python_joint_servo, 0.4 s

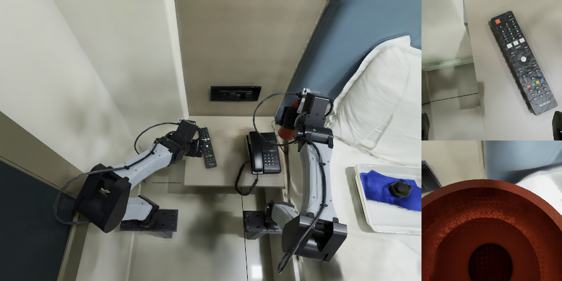R joints -11 63 61 -39 2 2, 322 -297 344, 73 -17 -66, -23 -97 0, 73. L joints -31 76 40 -23 -12 -18, 286 100 177, 54 -8 -84, -16 -99 0, 98. Camera -143 8 1012, 47 0 -88, 2 -100 1
right.servo_j([-0.198, 1.102, 1.057, -0.681, 0.027, 0.027])
right.gripper.move(0.073)
left.servo_j([-0.539, 1.325, 0.696, -0.397, -0.206, -0.315])
left.gripper.move(0.098)

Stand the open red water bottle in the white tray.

right.servo_j([-0.603, 1.072, 1.208, -0.865, 0.005, 0.004])
right.gripper.move(0.032)
left.servo_j([-0.740, 1.527, 0.769, -0.362, -0.448, -0.627])
